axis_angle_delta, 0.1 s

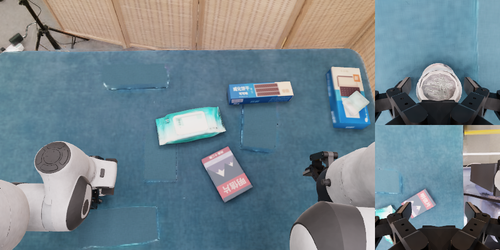R 331 -251 316, 2 0 -100, -100 1 -2, 85. L 376 262 16, -1 0 -100, -100 -3 1, 84. Camera 248 -10 880, 37 2 -93, 5 -100 0

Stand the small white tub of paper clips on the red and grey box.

left position: -0.1 0.0 0.1; rotation: 0.06 -1.00 0.00 0.5; gripper: 4.3
